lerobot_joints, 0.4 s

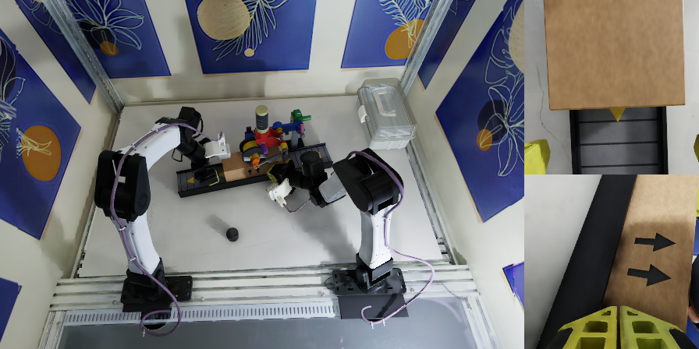R joints 26 112 37 50 -30 -101, 363 -39 56, 48 79 -38, 24 30 92, 0. L joints -14 111 84 -52 21 65, 376 150 85, 7 -38 -92, -98 -18 0, 93. Camera -196 -23 941, 53 1 -85, -3 -100 -3
{"right_j1.pos": 25.8, "right_j2.pos": 111.9, "right_j3.pos": 37.5, "right_j4.pos": 49.6, "right_j5.pos": -30.4, "right_j6.pos": -100.6, "right_grip.pos": 0, "left_j1.pos": -13.9, "left_j2.pos": 111.4, "left_j3.pos": 83.7, "left_j4.pos": -52.0, "left_j5.pos": 20.7, "left_j6.pos": 64.6, "left_grip.pos": 100}

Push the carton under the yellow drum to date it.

{"right_j1.pos": 26.3, "right_j2.pos": 113.4, "right_j3.pos": 38.2, "right_j4.pos": 57.2, "right_j5.pos": -26.9, "right_j6.pos": -98.4, "right_grip.pos": 0, "left_j1.pos": -13.9, "left_j2.pos": 111.4, "left_j3.pos": 83.7, "left_j4.pos": -52.0, "left_j5.pos": 20.7, "left_j6.pos": 64.6, "left_grip.pos": 100}
